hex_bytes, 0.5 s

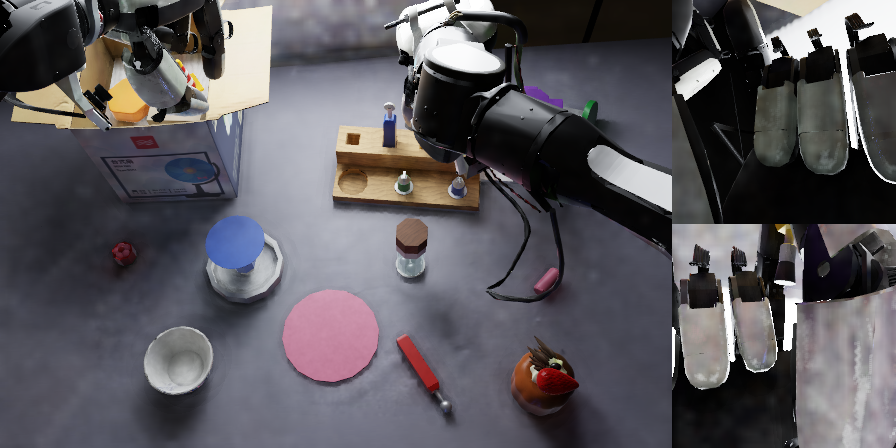R 50 611 457, -49 87 9, -18 0 -98, 12, tips 40 89 65, 43 52 70, 22 73 5, 37 71 -9, 48 71 -25. L -158 509 422, 73 65 -22, 28 1 96, 23, tips 45 -95 69, 44 -46 72, 22 -72 11, 34 -72 -3, 47 -70 -18. Camera 712, -7 88 47, 100 8 0

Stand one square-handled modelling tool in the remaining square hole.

71780267F8037FF7FEFC0800800800800800800800800800800800800800800800800800800800800800B0A800800800800800800800800800800800800800800800
